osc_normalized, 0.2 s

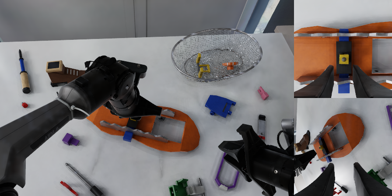R 270 -187 152, 58 47 -67, -52 -42 -74, 26. L 405 24 101, 26 -9 -96, -31 -95 0, 27. Camera 83 -6 643, 56 -2 -83, -3 -100 0

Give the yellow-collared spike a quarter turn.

[0.000, 0.000, 0.000, 0.000, 0.000, 0.000, 0.46, 0.020, -0.008, -0.072, 0.011, 0.002, -0.025, 0.48]
